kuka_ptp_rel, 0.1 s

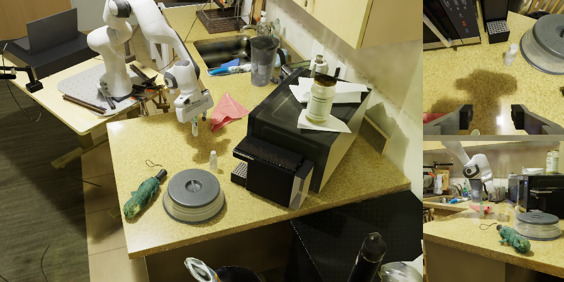R joints 0 30 -2 -118 4 168 42, 661 -31 159, 36 -2 -93, -4 -100 0, 47. Camera 1673 -1083 1240, -51 58 -64, 75 67 0

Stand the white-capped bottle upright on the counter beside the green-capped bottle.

PTP_REL {A1 -0.31, A2 1.88, A3 -0.25, A4 3.45, A5 0.02, A6 -1.63, A7 0.12}
GRIP(48.2)
